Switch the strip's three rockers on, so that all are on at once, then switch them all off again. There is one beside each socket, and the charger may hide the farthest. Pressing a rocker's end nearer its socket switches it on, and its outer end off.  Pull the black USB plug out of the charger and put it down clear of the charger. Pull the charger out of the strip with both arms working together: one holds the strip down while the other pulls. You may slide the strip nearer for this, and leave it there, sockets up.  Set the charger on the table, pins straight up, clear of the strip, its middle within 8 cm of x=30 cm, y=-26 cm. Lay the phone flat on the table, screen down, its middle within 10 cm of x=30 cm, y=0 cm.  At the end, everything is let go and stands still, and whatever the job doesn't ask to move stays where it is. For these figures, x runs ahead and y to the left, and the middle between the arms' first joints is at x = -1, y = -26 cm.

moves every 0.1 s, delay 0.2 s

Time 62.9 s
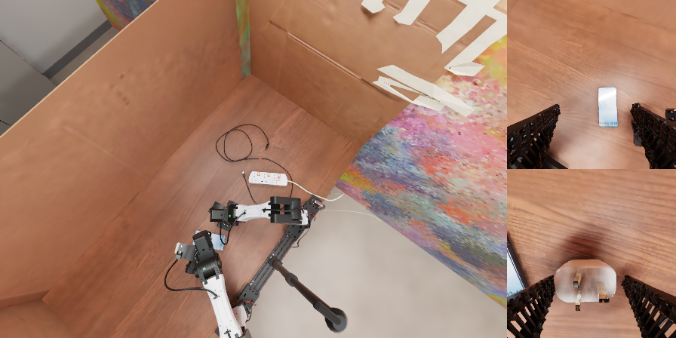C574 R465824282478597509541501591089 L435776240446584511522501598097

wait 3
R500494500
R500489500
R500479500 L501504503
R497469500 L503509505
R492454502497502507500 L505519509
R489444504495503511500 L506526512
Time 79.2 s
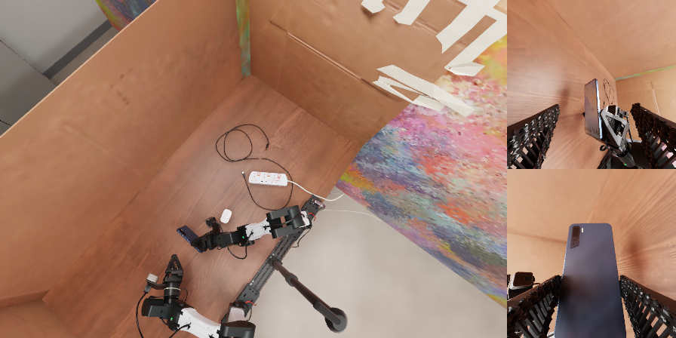C574 R433798249407537494532587538077 L414779229482539590542420543097

R492516476539486488490 L488504445476490536500
R492523477539487487490 L490509445476489532500
R493525479540488486490 L491510446477490531500
R492524480538488487490 L491509452479491527500
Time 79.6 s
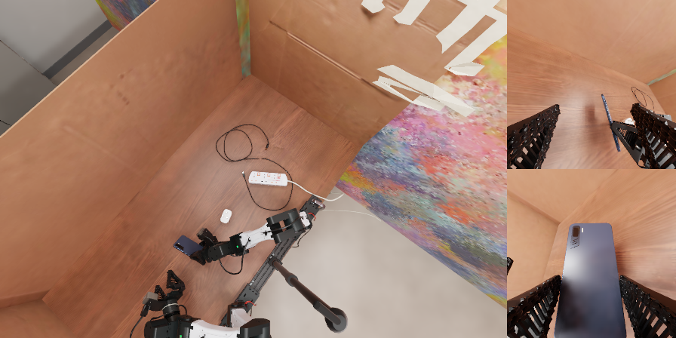C574 R431803239416554495534560572077 L407773212452542577564456564097

R492522482537489488490 L494510459482492523500
R492524486533490490490 L496511470486494516500
R493527490530492492490 L498512478490496510500
R494529495524494494490 L500514487494498504500
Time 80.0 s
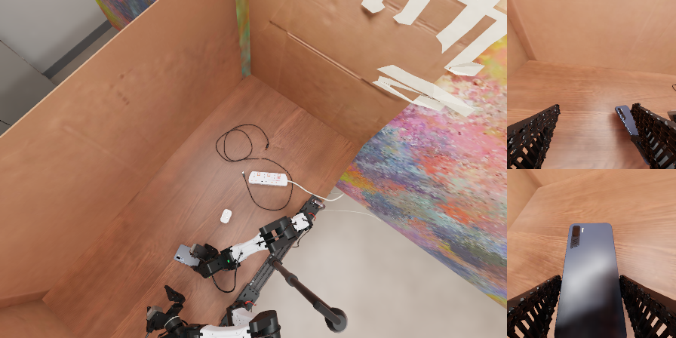C574 R430811230427568505529525592077 L403771197432536564565491575097

R496530499519496495490 L501515493497499500500
R497527503513499496490 L501514497
R498525505509500498490 L501513498
R499520506506501499490 L501513497500499497500
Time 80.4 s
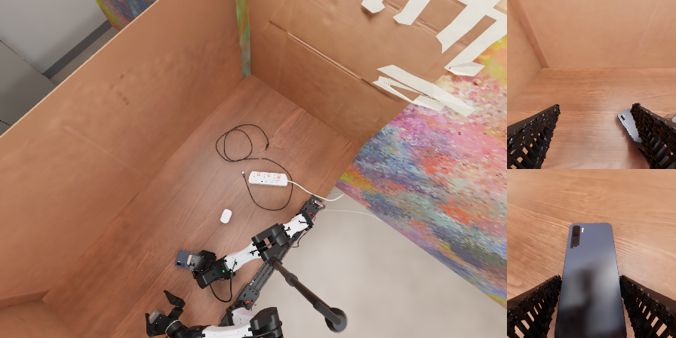C574 R429820226431571513523505597077 L403771194429535561565498576097

R499517505505501500490 L501513497500499497500
R501514505504501499490 L501511498
R502514505504501499490 L500508499
R502513505504502498490 L499505499
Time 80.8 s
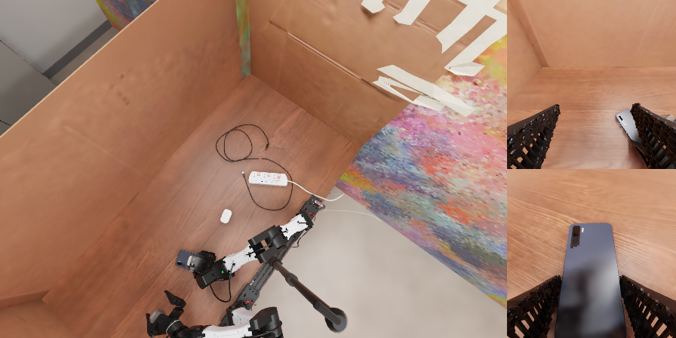C574 R428823227430570514522503597077 L403773194429536561564498577097

R503512506504502498490 L499504499
R503511506503502498490 L500502499
R503509506503502498490 L500501500
R503509506503502498490
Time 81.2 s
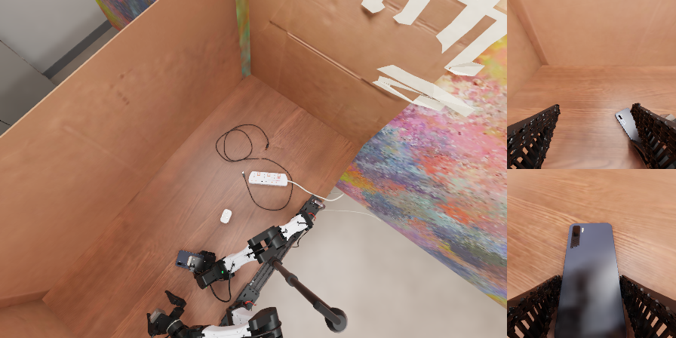C574 R428824226430570514522503597077 L403774194429537560564497577097

R502508505503501498490
R502506503
R501504502
R501504501
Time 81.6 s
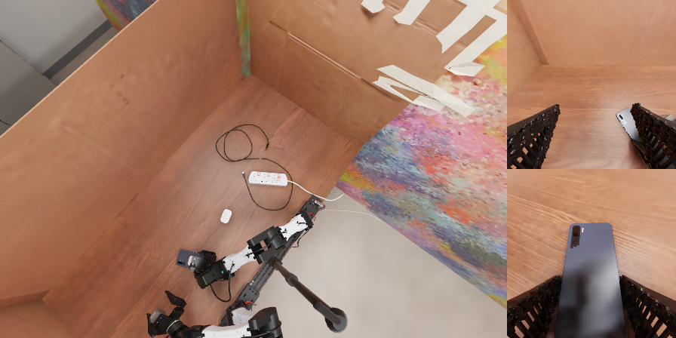C574 R428825228431570517524500597077 L403774194429537560564497577097

R501504500
R501504500
R501504500
R502504500
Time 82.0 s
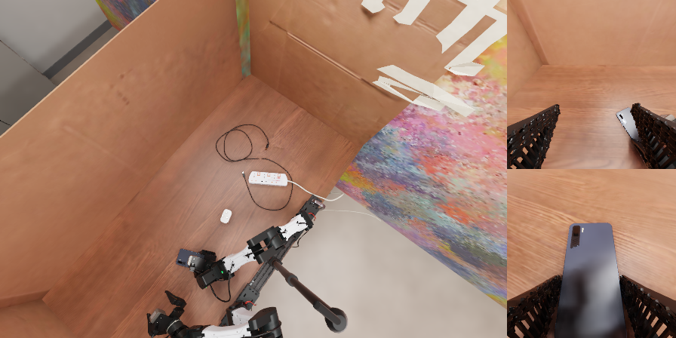C574 R428825228431570517524500597077 L403774194429537560564497577097

R502504500
R502504500
R502504500
R502504500
R502503500
R502503500
R502503500
R502503500
R502503500
R502503500
R501503500
R501503500
R501503500
R501503500
R501502500
R501503500
R501502500
R501502500
R501502500
R501500500500500500521
R501499500500500500521
R500493501500500500514
R500488500
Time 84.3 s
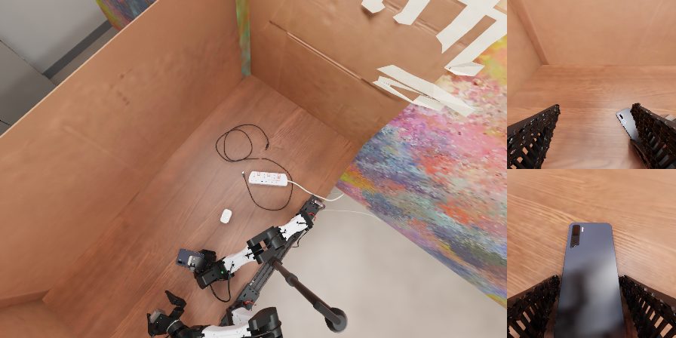C574 R428826228431570518524499597096 L403774194429537560564497577097

R500480499
R500472499
R504461500
R506451501498500504500
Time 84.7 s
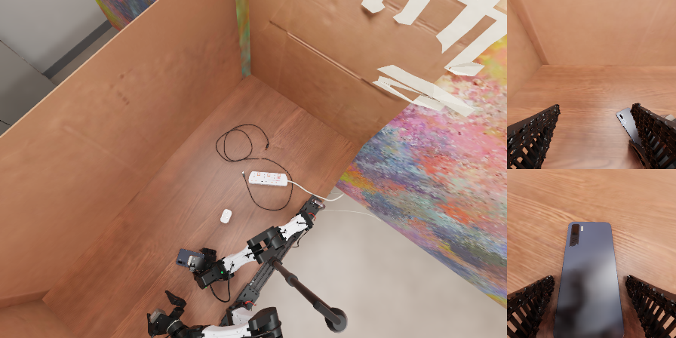C574 R429826228433572518524498597096 L403774194429537560564497577097

R510440502498501507500
R513430502497501509500
R513426502497502511500
R512429501496502511500
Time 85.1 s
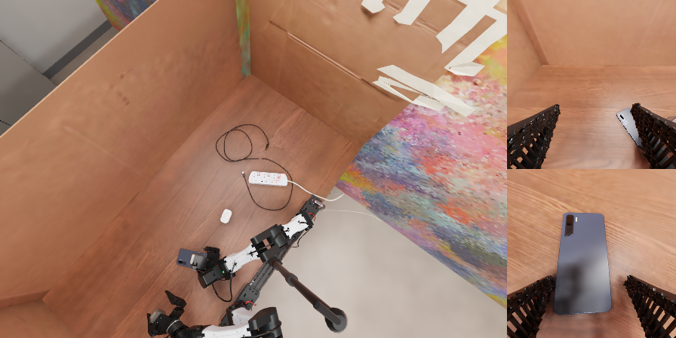C574 R436821230439577518522494597096 L403774194429537560564497577097

R508442502497502511500
R504452502497503510500
R500461502497503509500
R497465501497504509500
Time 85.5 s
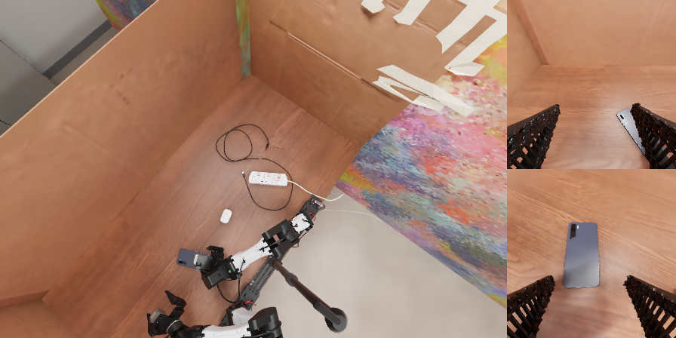C574 R441810230437576516520496598096 L403774194429537560564497577097

R496465500497504510500
R495465500497504510500
R495465500497503510500
R495465501497503510500
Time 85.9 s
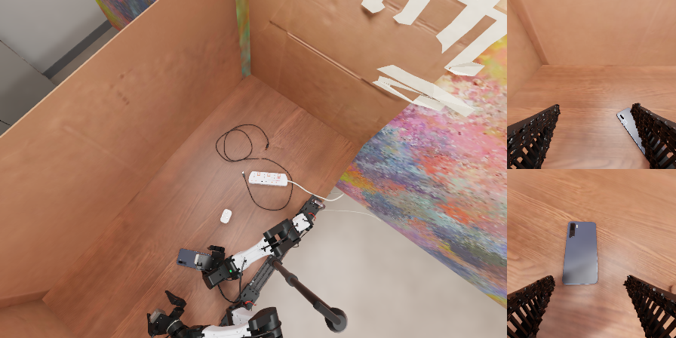C574 R442810231437576517521495598096 L403774194429537560564497577097

R495468501498503509500
R495477501499503507500
R496489501499502504500
R497496500
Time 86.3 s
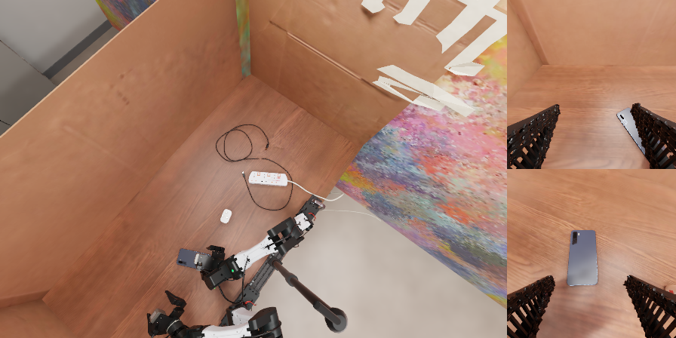C574 R441802231433572517523499597096 L403774194429537560564497577097

R498497499
R499498500
R499498499
hold
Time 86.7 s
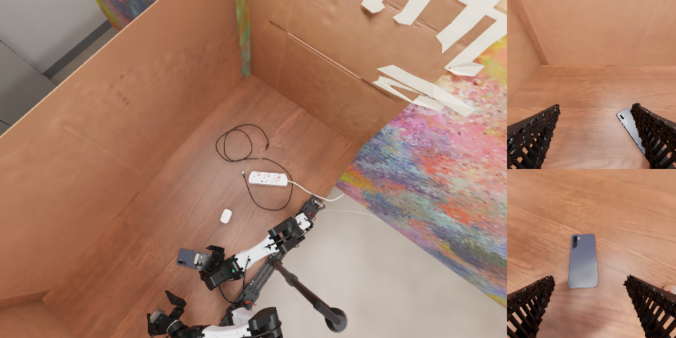C574 R441802231432571517524499597096 L403774194429537560564497577097

R499498499
R499498499
R499498499
hold
R499498499
R499498499
R499498499
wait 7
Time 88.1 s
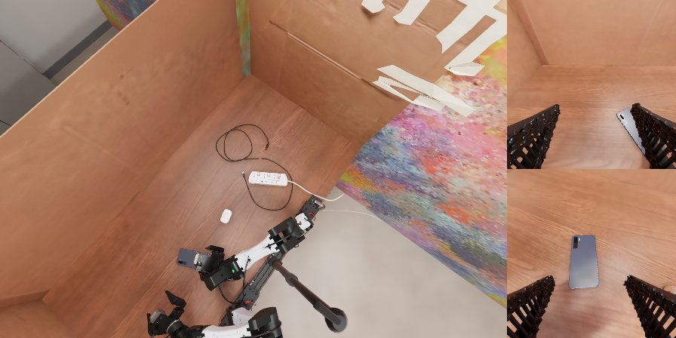C574 R440801231431571517524500597096 L403774194429537560564497577097

hold
hold
hold
hold
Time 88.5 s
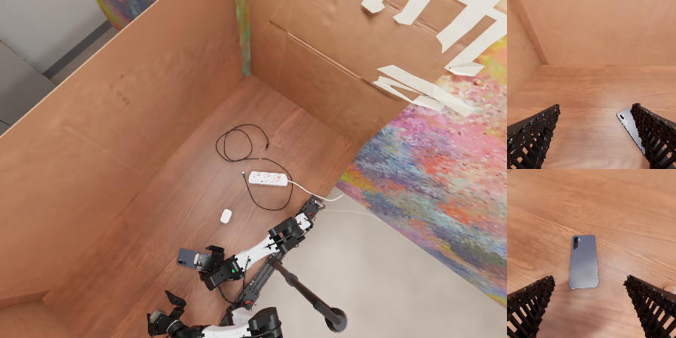C574 R440801231431571517524500597096 L403774194429537560564497577097

hold
hold
hold
hold
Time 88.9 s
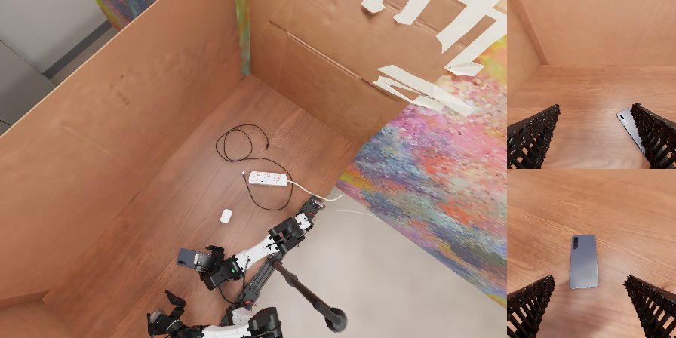C574 R440801231431571517524500597096 L403774194429537560564497577097

hold
hold
hold
hold
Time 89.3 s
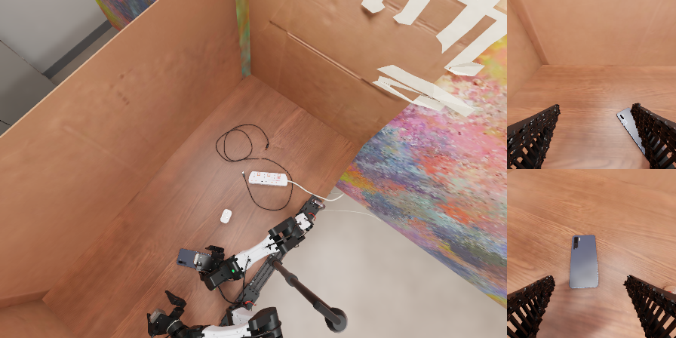C574 R440801231431571517524500597096 L403774194429537560564497577097

done
